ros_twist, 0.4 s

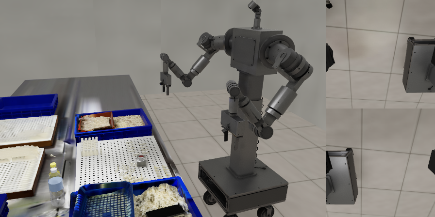R 475 -529 184, -1 0 -100, 0 -100 0, 96. L 467 526 194, -3 -2 -100, 0 -100 2, 96. Base. Head -35 48. Camera 1262 1733 907, -30 -89 -34, -95 32 0

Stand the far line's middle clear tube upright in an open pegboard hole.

right_twist: {linear: {x: 0.000, y: 0.000, z: 0.000}, angular: {x: 0.00, y: 0.00, z: 0.00}}
right_gripper: {position: 0.096}
left_twist: {linear: {x: 0.000, y: 0.000, z: 0.000}, angular: {x: 0.00, y: 0.00, z: 0.00}}
left_gripper: {position: 0.096}
cmd_vel: {linear: {x: 0.039, y: 0.019}, angular: {z: 0.055}}
head: {pan: 0.00, tilt: 0.00}
